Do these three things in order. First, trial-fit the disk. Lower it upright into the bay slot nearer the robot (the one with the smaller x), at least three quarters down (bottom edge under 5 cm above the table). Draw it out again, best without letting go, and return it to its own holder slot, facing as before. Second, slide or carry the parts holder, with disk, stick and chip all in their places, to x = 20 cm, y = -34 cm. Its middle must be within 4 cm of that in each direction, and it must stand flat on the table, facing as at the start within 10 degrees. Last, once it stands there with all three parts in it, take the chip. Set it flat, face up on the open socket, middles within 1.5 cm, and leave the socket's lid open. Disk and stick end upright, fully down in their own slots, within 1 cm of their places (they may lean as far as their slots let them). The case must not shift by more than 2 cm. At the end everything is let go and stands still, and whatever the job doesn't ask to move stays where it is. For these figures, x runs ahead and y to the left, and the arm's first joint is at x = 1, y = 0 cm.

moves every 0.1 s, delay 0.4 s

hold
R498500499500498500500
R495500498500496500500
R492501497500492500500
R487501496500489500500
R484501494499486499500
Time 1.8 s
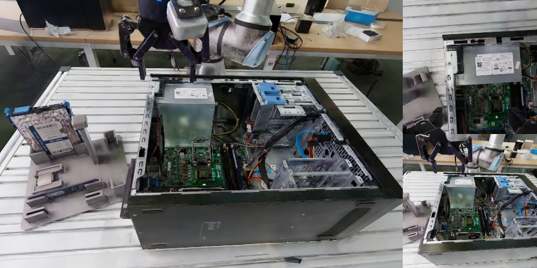C545 R486560341500600503600500501088

R480501493499483499500
R477502492499480499500
R473502492499477499500
R470503491499474499500
R467503491499471499500
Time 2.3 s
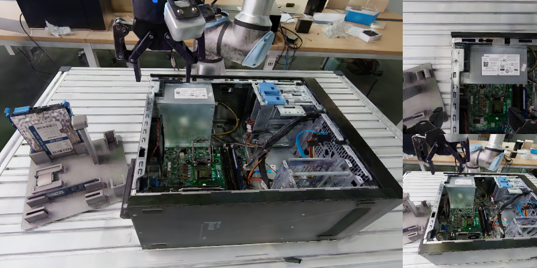C545 R483560340500600503599499511088

R464504491499469499500
R462504491499468499500
R460504492499466499500
R458505492499465499500
R456505493499464499500
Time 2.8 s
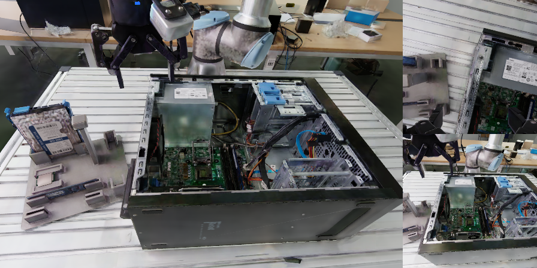C545 R475561337501600503593498537088

R454506494499463499500
R453506495499462499500
R452507496499461499500
R452507497499461499500
R451508498499461500500
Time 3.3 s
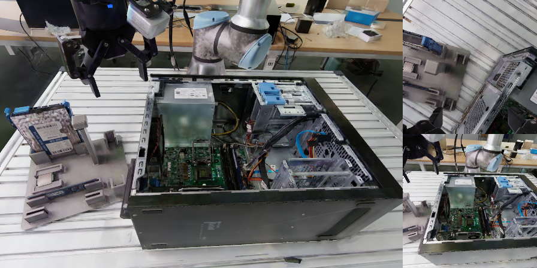C545 R464562335501600502577498564088

R451508499499462500500
R452509500499462500500
R452509501499463500500
R453509503499464500500
R455508503499465500500
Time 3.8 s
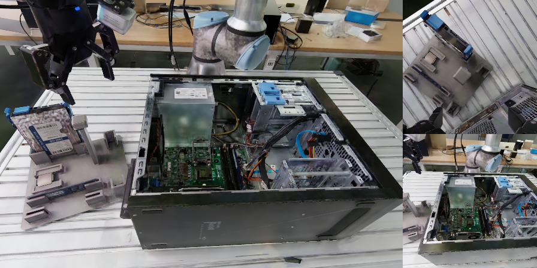C545 R448565334501600502541498591088

R457508504499467500500
R459508505499468500500
R461508505499470500500
R464508506499473500500
R467507505499475500500
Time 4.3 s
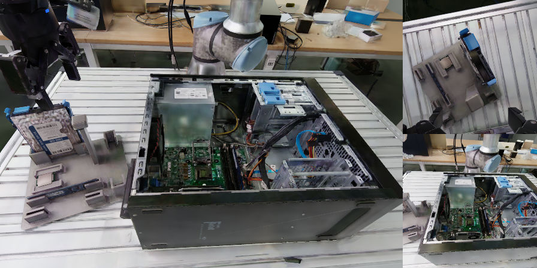C545 R435567334501600501505499600088

R470506505499478500500
R474506505500481500500
R478505504500484500500
R483504503500487500500
R487503503500491500500
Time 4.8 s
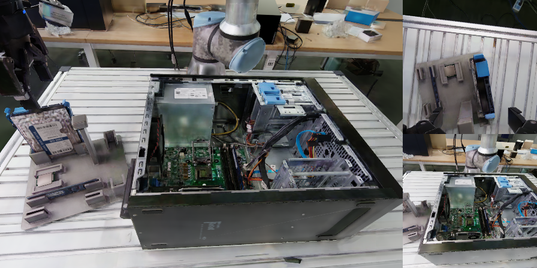C545 R424569336501600500475500597088

R492502502500494500500
R495501501500497500500
R497500500
R498500500
hold
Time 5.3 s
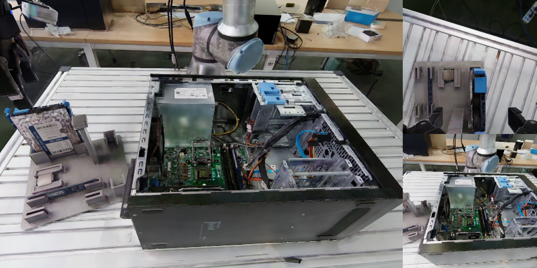C545 R418571337501600500462500592088

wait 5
R499515501
R499543503
R500557505500501500500
R501551505
R502537504
R502521503
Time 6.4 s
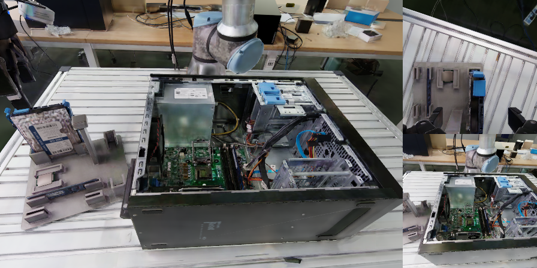C545 R417572337501600500461500592088

R502511502
R501505501
hold
R500497500
R500496499
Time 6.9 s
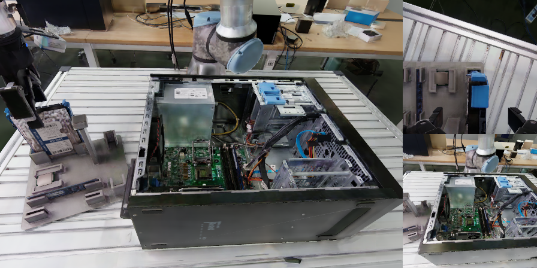C545 R418585338501600500461500592088

R499496499
R499496499
R499496499
R499497499
hold
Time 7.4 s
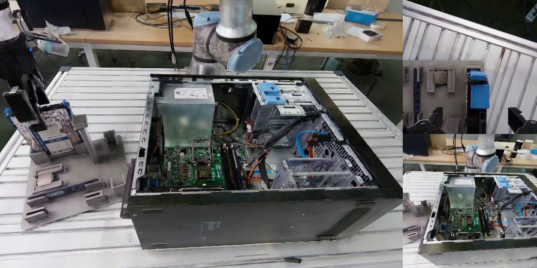C545 R418586338501600501462500592088

hold
hold
hold
hold
R501501500500500500460
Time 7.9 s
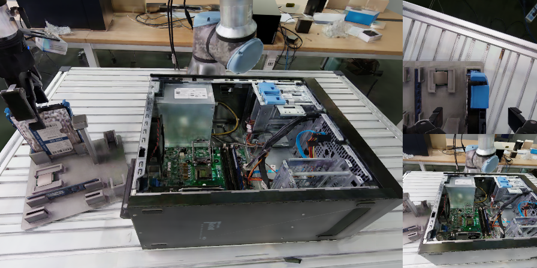C545 R417585338501600500462500592088

R501501500500500500460
R501501500500500500460
hold
R501501501500500500460
R500500501500500500460
R500500500500500500460
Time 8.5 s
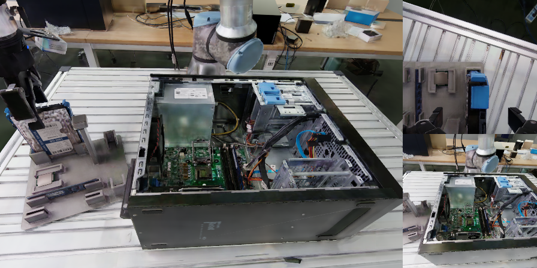C545 R417585338501600500461500592077

R500500500500500500460
R499500500500500500460
R499500500500500500473
R499494500500500500474
R500488500500500500474
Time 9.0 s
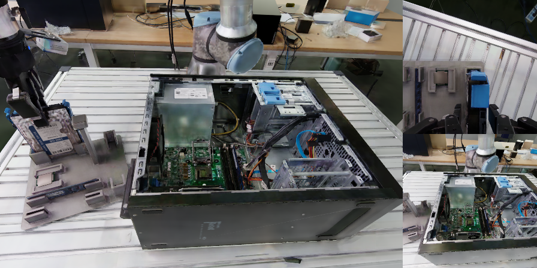C545 R418585338501600500461500592028

R500482500
R499477500
R499475500
R499474500
R499473500
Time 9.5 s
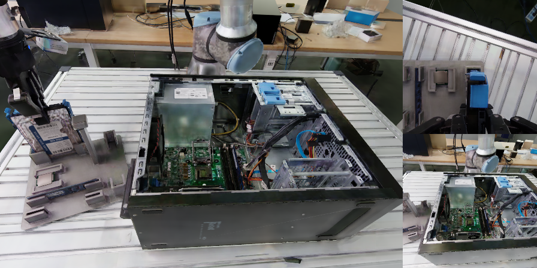C545 R418584338501600500461500592027

R499473500
R499478500
R499479500
R499478500
R499477499
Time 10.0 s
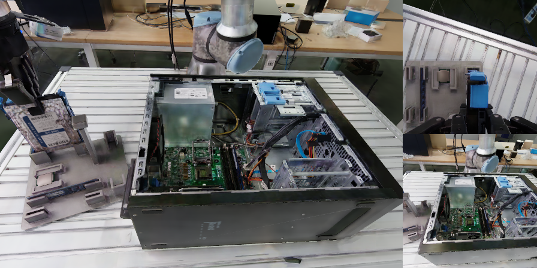C545 R418577338501600500461500592027

R499475499
R499474499
R499474500
R499474500
R499473500
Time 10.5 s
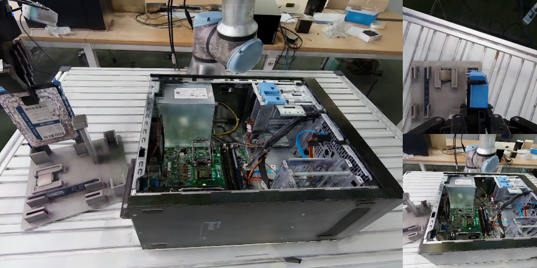C545 R418571338501600500461500592027

R499479500
R499478500
R499478500
R499476500
R499475500
